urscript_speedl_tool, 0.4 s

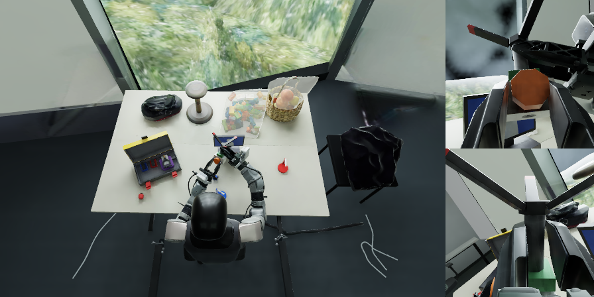R -5 968 522, -72 -27 64, 47 50 73, 16. L -33 1003 472, 52 -52 68, 81 5 -58, 29. Camera 1193, 0 88 47, 100 0 0

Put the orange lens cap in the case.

speedl(in_tool([0.001, 0.002, 0.000, -0.02, 0.01, 0.00]), a=5) # right
rq_move(255) # right
speedl(in_tool([0.025, 0.003, -0.013, 0.00, 0.01, 0.00]), a=5) # left
rq_move(255) # left
